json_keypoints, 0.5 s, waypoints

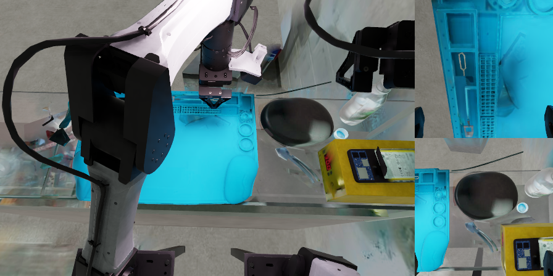R 275 -225 303, 46 1 -89, -1 -100 -2, 98. L 402 -3 103, 0 1 -100, -100 0 0, 98. Camera 64 5 550, 41 1 -91, 3 -100 0
{"right": {"points": [219.7, -226.6, 409.1, 276.0, -166.1, 303.9, 274.4, -284.2, 301.4]}, "left": {"points": [401.6, -3.8, 223.3, 342.7, -3.4, 103.3, 460.5, -2.8, 103.3]}}

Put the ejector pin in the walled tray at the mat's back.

{"right": {"points": [219.7, -226.5, 409.1, 275.9, -165.9, 303.9, 274.3, -284.1, 301.3]}, "left": {"points": [402.9, -3.7, 221.1, 343.1, -3.3, 101.4, 461.3, -2.0, 100.8]}}
